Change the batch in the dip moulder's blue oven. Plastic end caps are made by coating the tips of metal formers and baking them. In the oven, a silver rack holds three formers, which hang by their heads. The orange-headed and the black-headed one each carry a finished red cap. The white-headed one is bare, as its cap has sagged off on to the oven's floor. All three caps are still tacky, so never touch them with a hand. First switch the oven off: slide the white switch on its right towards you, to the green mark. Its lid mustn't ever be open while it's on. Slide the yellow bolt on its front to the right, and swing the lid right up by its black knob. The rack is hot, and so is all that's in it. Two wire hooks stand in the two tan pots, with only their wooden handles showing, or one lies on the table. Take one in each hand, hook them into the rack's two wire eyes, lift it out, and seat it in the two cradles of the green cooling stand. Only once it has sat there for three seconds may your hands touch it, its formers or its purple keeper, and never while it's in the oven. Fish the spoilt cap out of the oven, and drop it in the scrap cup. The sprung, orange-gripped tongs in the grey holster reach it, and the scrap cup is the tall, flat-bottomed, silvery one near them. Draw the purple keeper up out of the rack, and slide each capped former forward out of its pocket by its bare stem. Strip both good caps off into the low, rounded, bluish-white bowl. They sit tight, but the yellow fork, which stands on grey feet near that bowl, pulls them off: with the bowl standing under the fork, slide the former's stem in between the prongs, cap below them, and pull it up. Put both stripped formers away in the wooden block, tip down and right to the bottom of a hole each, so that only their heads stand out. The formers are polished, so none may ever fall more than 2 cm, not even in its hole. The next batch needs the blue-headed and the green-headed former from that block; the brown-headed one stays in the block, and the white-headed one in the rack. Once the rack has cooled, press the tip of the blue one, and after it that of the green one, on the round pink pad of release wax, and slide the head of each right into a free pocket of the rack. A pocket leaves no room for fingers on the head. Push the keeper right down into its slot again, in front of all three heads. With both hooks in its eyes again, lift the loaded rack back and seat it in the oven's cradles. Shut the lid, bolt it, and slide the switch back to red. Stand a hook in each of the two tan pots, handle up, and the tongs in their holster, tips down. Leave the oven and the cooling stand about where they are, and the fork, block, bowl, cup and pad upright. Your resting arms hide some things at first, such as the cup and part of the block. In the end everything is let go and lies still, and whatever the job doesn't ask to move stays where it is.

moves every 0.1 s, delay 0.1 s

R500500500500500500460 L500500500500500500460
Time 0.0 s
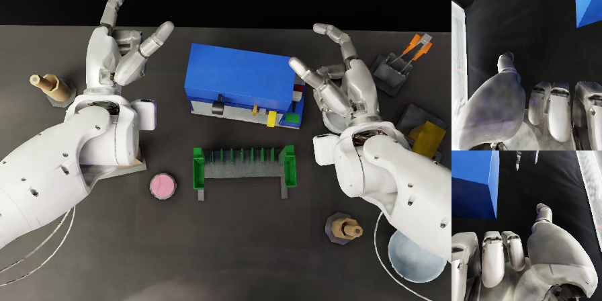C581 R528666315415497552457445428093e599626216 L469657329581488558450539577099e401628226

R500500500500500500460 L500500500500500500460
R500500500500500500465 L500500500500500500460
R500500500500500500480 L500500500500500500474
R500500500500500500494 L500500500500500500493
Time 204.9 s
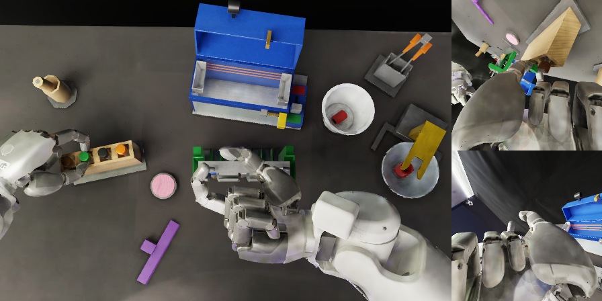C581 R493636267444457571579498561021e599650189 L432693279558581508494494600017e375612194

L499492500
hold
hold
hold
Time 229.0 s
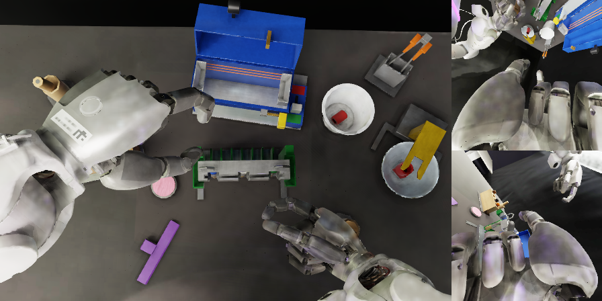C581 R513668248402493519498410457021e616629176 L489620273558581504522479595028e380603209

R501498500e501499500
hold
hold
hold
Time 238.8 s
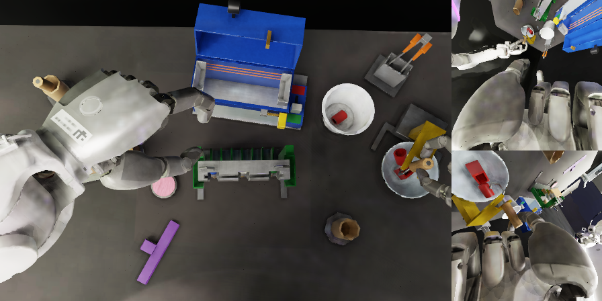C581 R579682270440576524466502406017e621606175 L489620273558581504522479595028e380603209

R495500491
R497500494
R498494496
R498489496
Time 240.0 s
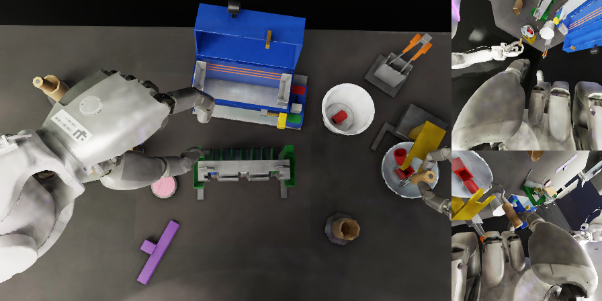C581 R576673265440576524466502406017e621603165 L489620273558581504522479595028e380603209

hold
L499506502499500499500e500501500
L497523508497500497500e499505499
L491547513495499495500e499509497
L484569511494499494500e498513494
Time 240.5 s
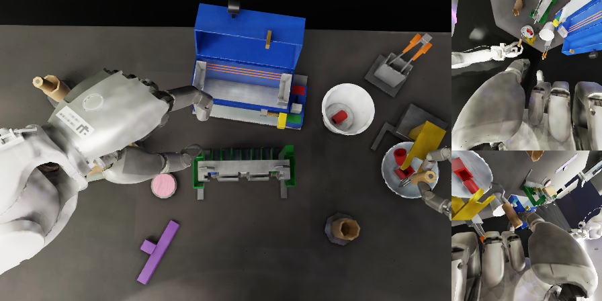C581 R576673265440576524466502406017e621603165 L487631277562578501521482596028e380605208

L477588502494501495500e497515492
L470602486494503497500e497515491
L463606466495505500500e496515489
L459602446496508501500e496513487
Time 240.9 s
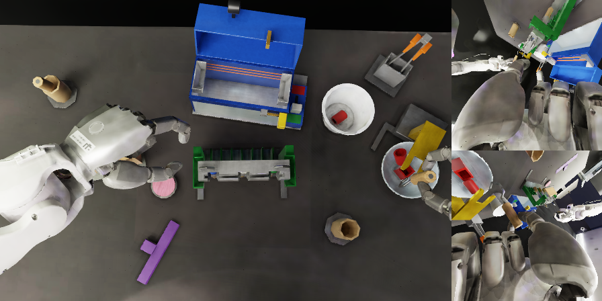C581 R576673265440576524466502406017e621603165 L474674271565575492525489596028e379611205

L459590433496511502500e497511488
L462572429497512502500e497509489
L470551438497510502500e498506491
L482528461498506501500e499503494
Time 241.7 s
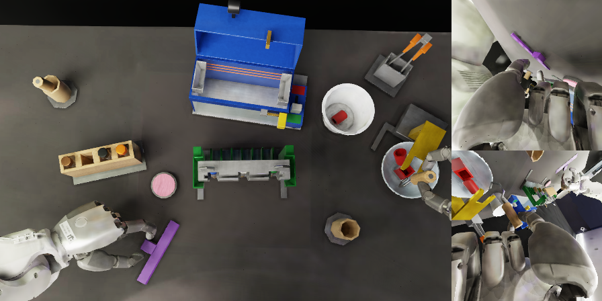C581 R576673265440576524466502406017e621603165 L457708238560576476542495590028e378616200

hold
L500504500
L500509500
L501510499499499499500
L501509498
L501508498
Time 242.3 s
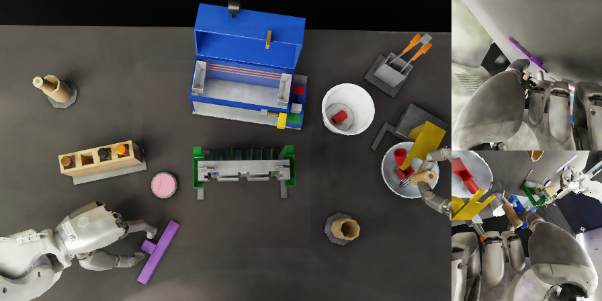C581 R576673265440576524466502406017e621603165 L457712238561576477541495591028e379618201

L501507499
L501505499500499499500
L501504499
L500503500
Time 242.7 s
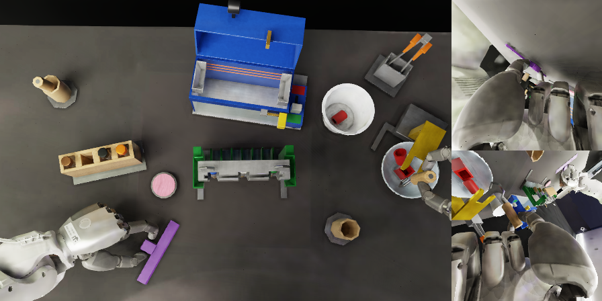C581 R576673265440576524466502406017e621603165 L457714238562575477540494591028e379619202

hold
L500500499499500500471
L501500499499500500471
L501500500500500500482
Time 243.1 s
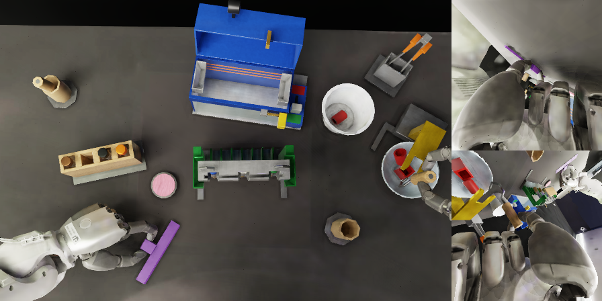C581 R576673265440576524466502406017e621603165 L457715238562575477540495591020e379619202

L500500500500500500482
L500500500500500500482
L500494500
L500488500
L499489500
L499489500
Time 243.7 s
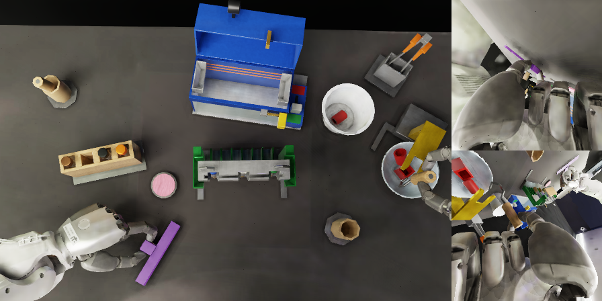C581 R576673265440576524466502406017e621603165 L457711238562575477541495591020e378618201

L499487501
L499492501
hold
hold
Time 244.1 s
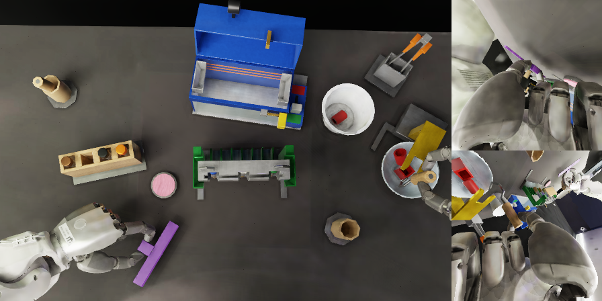C581 R576673265440576524466502406017e621603165 L457707238562575477540495591020e377616199

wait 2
L506498502501502500490e501500503
L521490508503508502490e505500512
L539479514506515504490e509498522
L550470517510521508490e514494531
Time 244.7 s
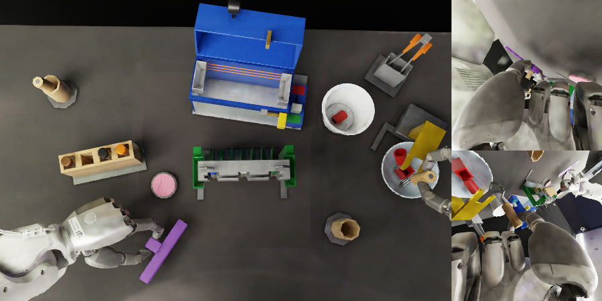C581 R576673265440576524466502406017e621603165 L466703241556578473552492585020e380614205

L552464519515524513490e518487537
L548460521521525516490e522479539
L540458522526524519490e525472538
L532457524529520521490e526466533
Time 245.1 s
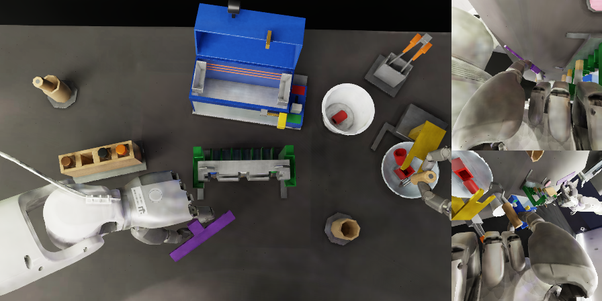C581 R576673265440576524466502406017e621603165 L486686250525596484581488557020e388606219

L524458526531516521490e525464526
L517461524530513518490e523466519
L512467518524509512490e517472512
L507480511514504507490e510483506
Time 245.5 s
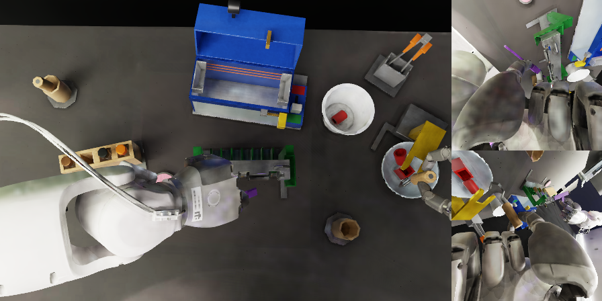C581 R576673265440576524466502406017e621603165 L494670260499597525593492535020e397594229

L503493504505501502490e504494502
hold
hold
hold
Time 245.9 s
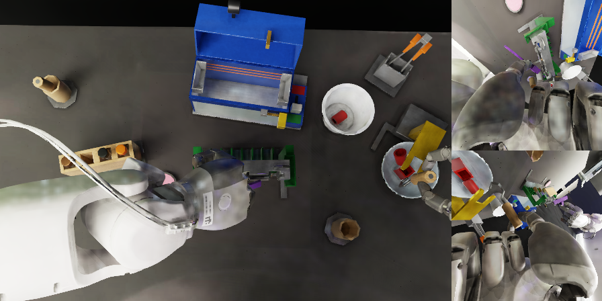C581 R576673265440576524466502406017e621603165 L495668261497596529594493534020e401589231

hold
L505500501503503500490e506495504
L515502505510508500490e520482511
L524503508517513500490e537467516
L523503509521517501490e549457514
L515503509520518503490e552455507
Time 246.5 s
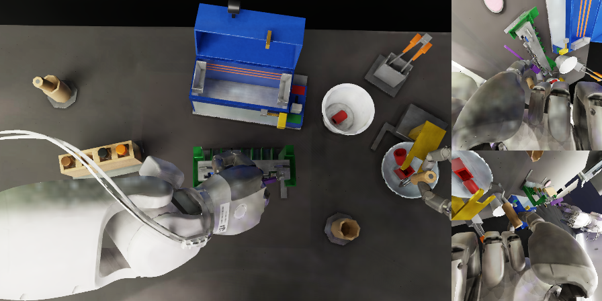C581 R576673265440576524466502406017e621603165 L503669264504586550598487514020e412579234

L506501509516515503490e546462500
L500499507510509502490e529476497
L500499503504503501490e512491498
hold
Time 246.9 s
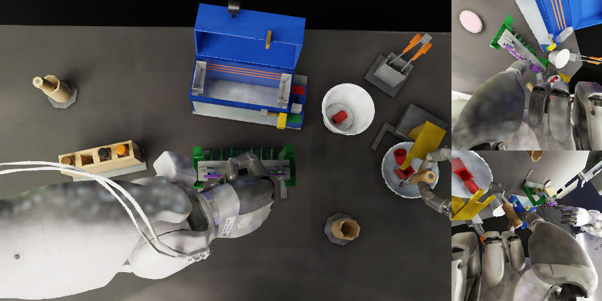C581 R576673265440576524466502406017e621603165 L504669267510577563599489498020e425567235

hold
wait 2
L500504500498501501490
L500506500497502501490
L500506499497501501490
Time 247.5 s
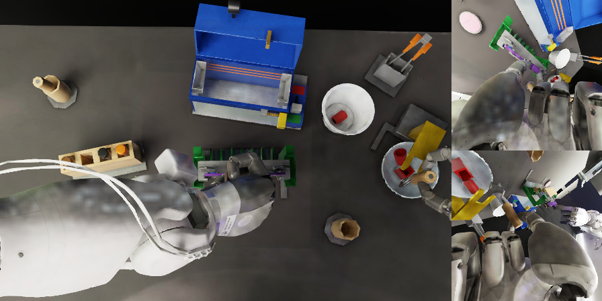C581 R576673265440576524466502406017e621603165 L504670267510579561599490497020e427567235

L500505499e511496500
L500505499e513495500
L500503500
L500502500
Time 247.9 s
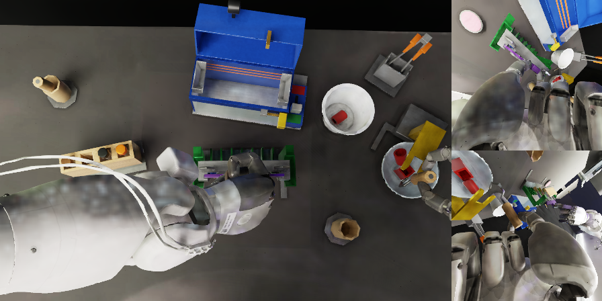C581 R576673265440576524466502406017e621603165 L504672267509580560600491497020e429567235

L500503499
L500504499
L500504500e509498501
L500503500e509496500
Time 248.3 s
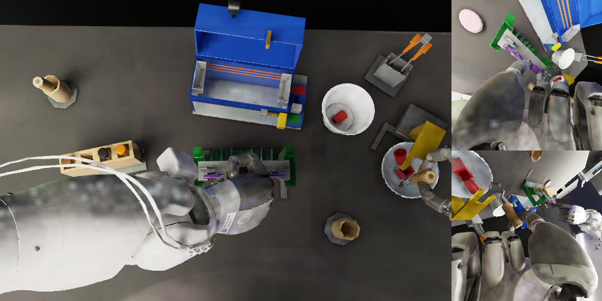C581 R576673265440576524466502406017e621603165 L504673267509580560599490497020e430567236

L501502499
L501503499
L500504500
L500503500
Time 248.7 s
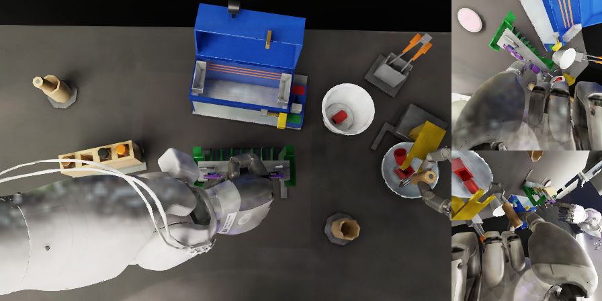C581 R576673265440576524466502406017e621603165 L504675267509580560600491497020e432567236

L500503500
L500504500
L500504499
L500503499
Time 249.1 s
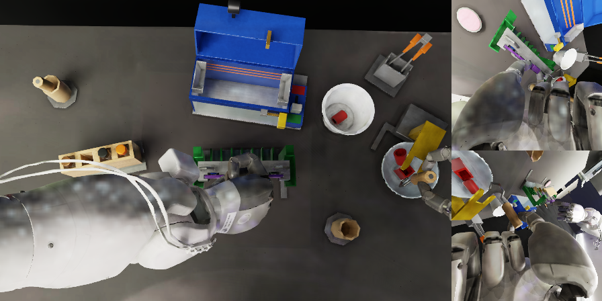C581 R576673265440576524466502406017e621603165 L505676267510580560599490497020e433568237

L499503499
L499502499
Le505498500
Le505498500
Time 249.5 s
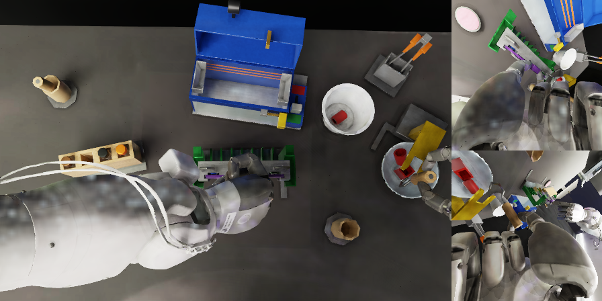C581 R576673265440576524466502406017e621603165 L505676267510579560599490497020e433568237

hold
hold
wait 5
L500501500500501500514
L500501500500501500514
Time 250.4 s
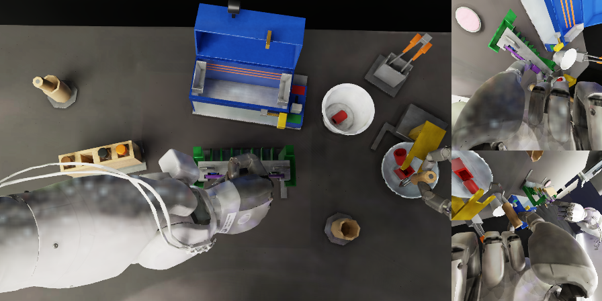C581 R576673265440576524466502406017e621603165 L504676267510579560599490497020e434567237

L500501499500500500512
hold
hold
hold
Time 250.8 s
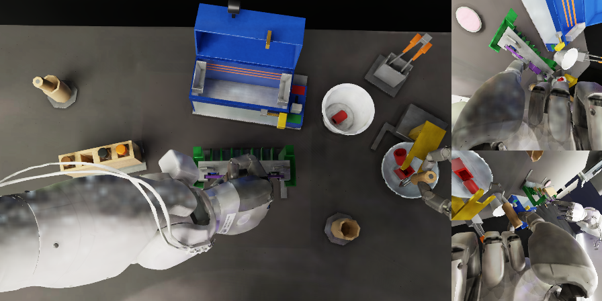C581 R576673265440576524466502406017e621603165 L504677267510580560599490497030e434567237

hold
L500494500
L500488500
L500488501
L500488500
L500487499
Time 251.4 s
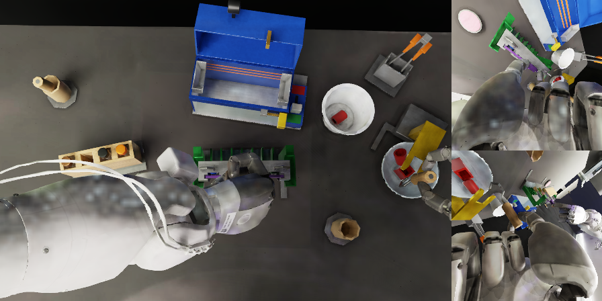C581 R576673265440576524466502406017e621603165 L504671267510579560599490497030e433564235

L500491500
L500491500
L500488500
L500490500
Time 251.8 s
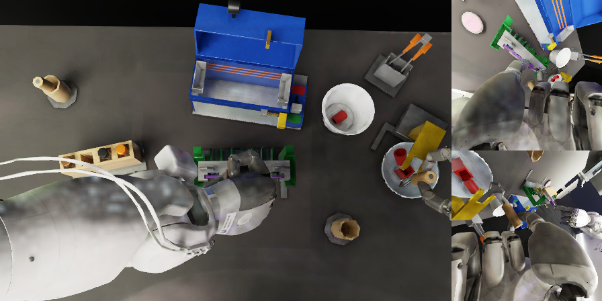C581 R576673265440576524466502406017e621603165 L504667267510579560599490497030e431561232

L500491500
L500488500e501489492
L500492499e503492494
hold
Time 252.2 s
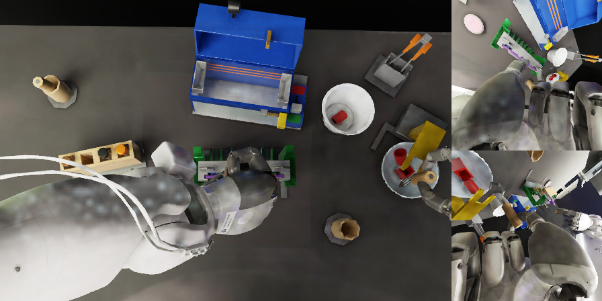C581 R576673265440576524466502406017e621603165 L504663267510579560599490497030e431558230

hold
hold
L502500501498499498500e497503502
L508499506494494493500e489512507
L513498512489488487500e479524512
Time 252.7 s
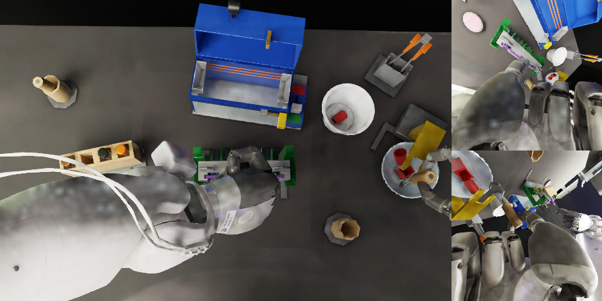C581 R576673265440576524466502406017e621603165 L506663268512581557599485501030e428562231

L513496520484482481500e470535514
L507496531480476477500e462545512
L493498543477471474500e457553506
L473503553475466473500e453558497
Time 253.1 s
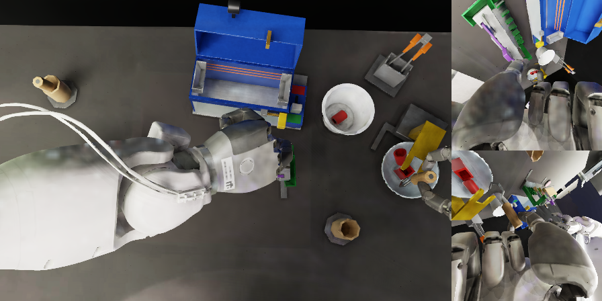C581 R576673265440576524466502406017e621603165 L508661282525589538581459543030e413579234

L448511560475462473500e452559487
L421521561476459474500e453555476
L398530555478458476500e456548467
L380536542481459479500e461539461
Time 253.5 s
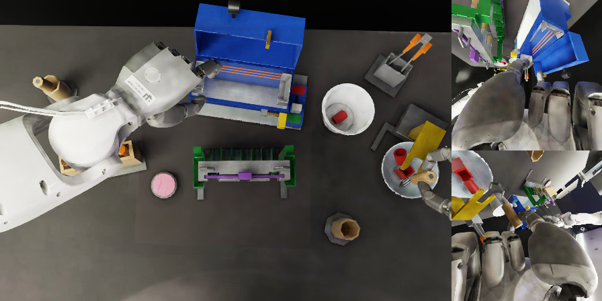C581 R576673265440576524466502406017e621603165 L476668308542587526520463591030e394601226

L371537527484461482500e466529458
L373533512488464487500e472519459
L388525500492470491500e479510465
L414516494495479495500e486505474
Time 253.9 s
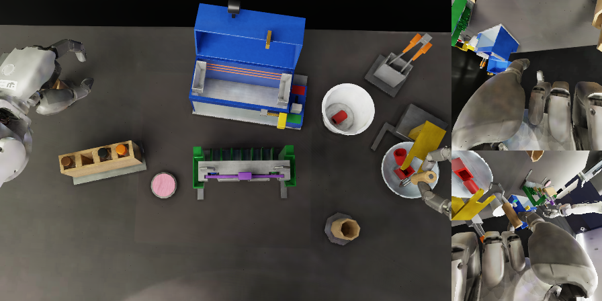C581 R576673265440576524466502406017e621603165 L422682315545583534463482591030e382611211

L450509494498488498500e492502484
L483504497499496499500e497501495
L497500500
hold
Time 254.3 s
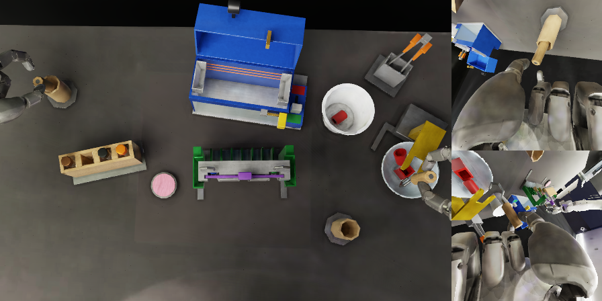C581 R576673265440576524466502406016e621603165 L410684313543582537453485587030e379612205

hold
hold
L502505499502500499500
L503511499505500497500
L502511500503500498500
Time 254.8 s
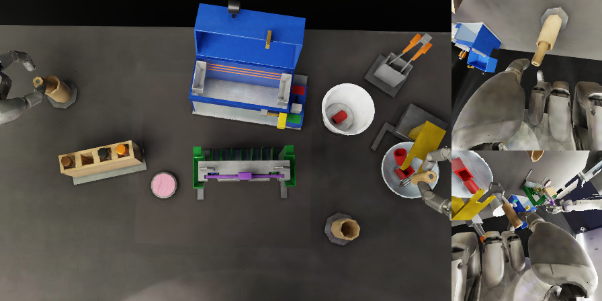C581 R576673265440576524466502406016e621603165 L410686313545580540453482586030e380613206

L501509500
L501507501
L500507501
L500506500
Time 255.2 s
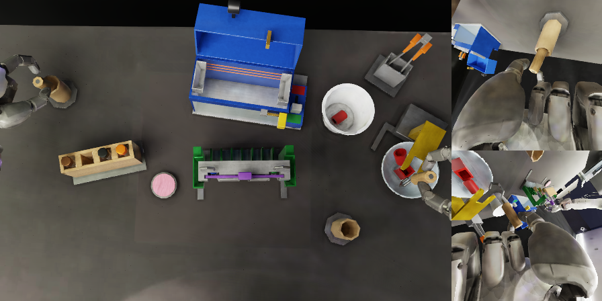C581 R576673265440576524466502406016e621603165 L410690313545580541453482586030e381615207

L500504500
L500503500
hold
L500501500501500500469
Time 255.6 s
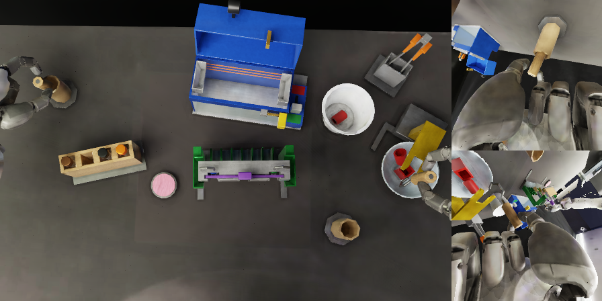C581 R576673265440576524466502406016e621603165 L410691313545580541453482586030e381616208

L500500501501500500469
L500500500500500500485
L500500500500500500485
L500500500500500500485
L500494501499500499490
L500488502497500499490
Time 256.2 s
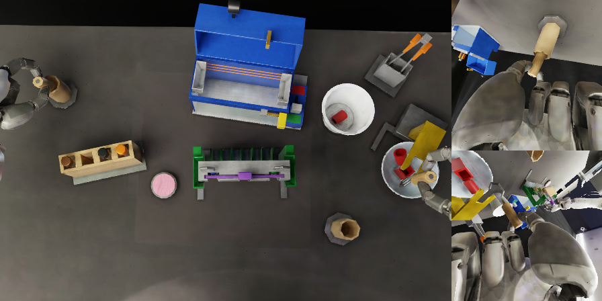C581 R576673265440576524466502406016e621603165 L411690314545579540453483587017e381616208

L500486502
L500489502498500500490
L499489502
L499487502498500500490
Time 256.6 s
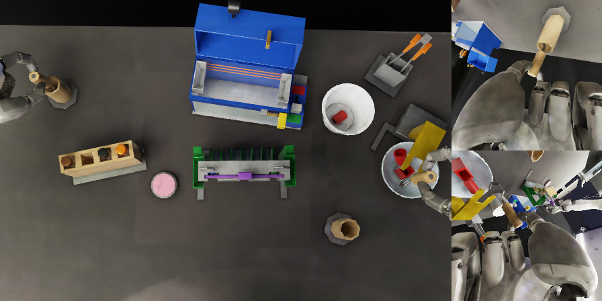C581 R576673265440576524466502406016e621603165 L411685314546581537453486587017e380613207

L499486502497500500490
L500486502497500500490
L499492501
L499492501499500500490
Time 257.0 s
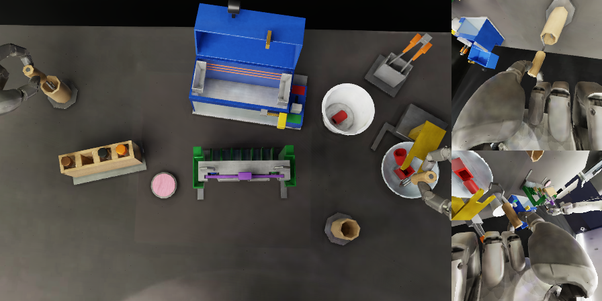C581 R576673265440576524466502406016e621603165 L411680315546582534453490588017e379611206

L500488502498500500490
L500485502498500500490
L500485502498500500490
L499486502498500500490
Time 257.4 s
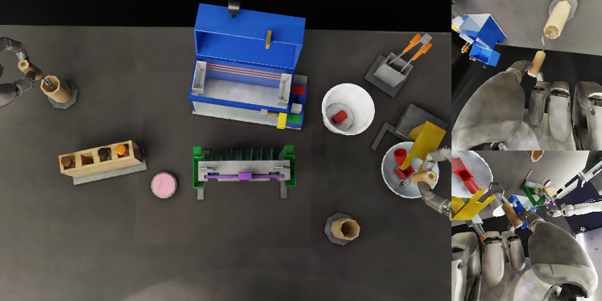C581 R576673265440576524466502406016e621603165 L411675316546583531453493588017e379609205

L499489501
L499488501
L500486500
L500486500
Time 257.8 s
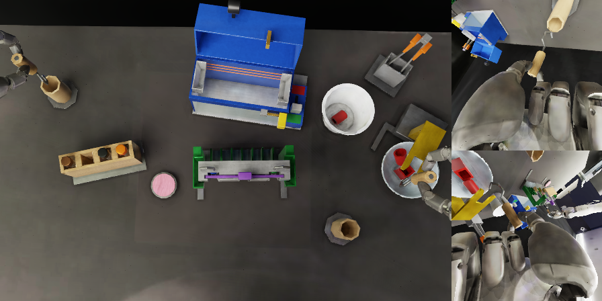C581 R576673265440576524466502406016e621603165 L411669316546583530453494588017e378608204

L499489500
L499495500
hold
hold
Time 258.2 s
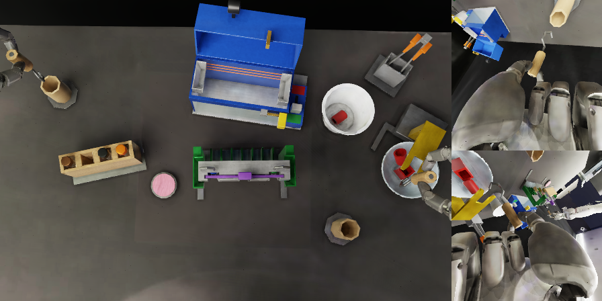C581 R576673265440576524466502406016e621603167 L411666316546583531453494588017e377607203

hold
R478492503499493505490e501502510
R431474503497480517490e501506529
R404458496495471523490e499506542
R426463491496476518490e497503534
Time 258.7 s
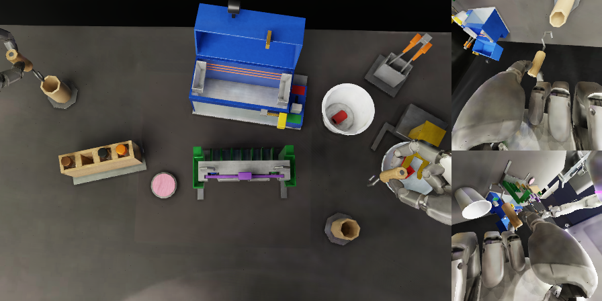C581 R551663265421562502492493401016e621604174 L411666316546583531453493588017e377607203

R470481497499490507490e498500516
R495497500
hold
hold
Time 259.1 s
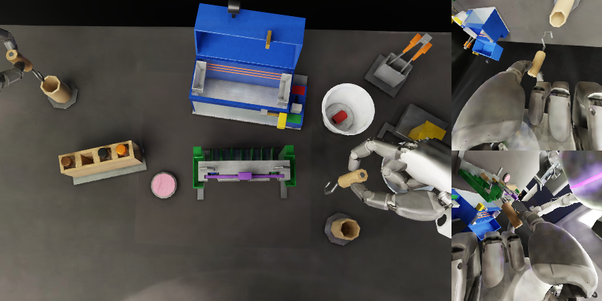C581 R544659264418557494501492400016e620605183 L411666316546583531453493588017e377607203

hold
R491498500502495498490e499501507
R470492500505482493490e495502525
R451487498509471488490e490504543
R445484498512468486490e485505549
R453486498511473487490e483505545
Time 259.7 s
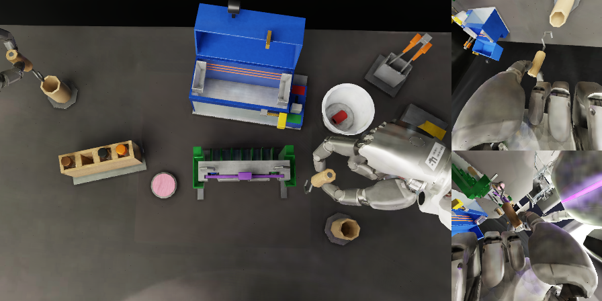C581 R526654264435571475537501407016e617606194 L411666316546583531453493588017e377607203

R469490498507483492490e487504529
R488496499502493497490e494502511
hold
hold
